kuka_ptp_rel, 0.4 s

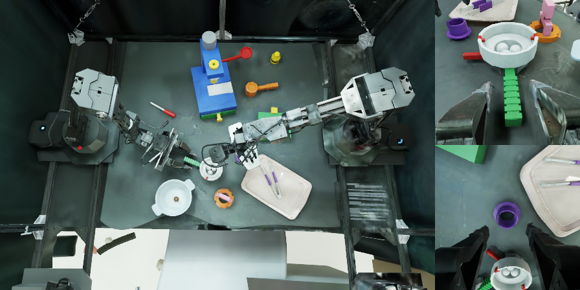R joints 9 15 12 0 62 -12, -65 -74 61, -1 0 -100, -93 -37 1, 48. L joints -4 28 66 17 -79 2, -89 104 26, -36 -90 -26, -93 37 0, 37. Camera -300 20 983, 27 -1 -96, 1 -100 1

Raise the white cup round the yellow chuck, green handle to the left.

R: GRIP(48.9)
L: PTP_REL {A1 -0.63, A2 2.71, A3 -1.57, A4 -0.68, A5 -1.10, A6 0.28}
L: GRIP(37.8)
